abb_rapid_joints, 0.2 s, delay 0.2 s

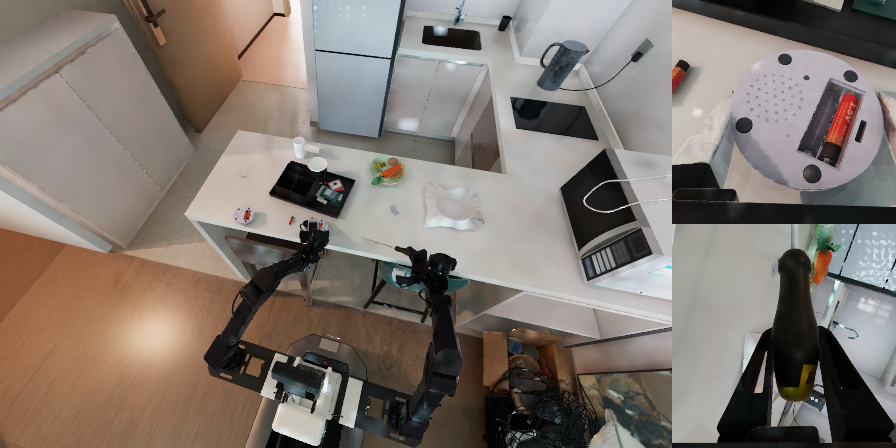R joints 4 116 -90 6 23 -109, 507 -226 145, 77 45 -46, 33 33 88, 28. L joints -25 142 -97 -13 39 -20, 575 171 35, 90 28 -35, 29 -96 -1, 89. Camera 26 -81 1023, 51 14 -85, 28 -96 0
T_ROB_R: MoveAbsJ [4.3,115.6,-89.7,5.7,22.8,-109.1], vmax, fine, tool0;
T_ROB_R: g_MoveTo 28.2;
T_ROB_L: MoveAbsJ [-25.2,141.6,-96.6,-13.0,38.6,-19.7], vmax, fine, tool0;
T_ROB_L: g_MoveTo 88.7;

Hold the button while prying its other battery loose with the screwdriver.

T_ROB_R: g_MoveTo 0.0;
T_ROB_L: MoveAbsJ [-24.4,138.0,-92.5,-17.7,28.6,-9.6], vmax, fine, tool0;
T_ROB_L: g_MoveTo 47.7;
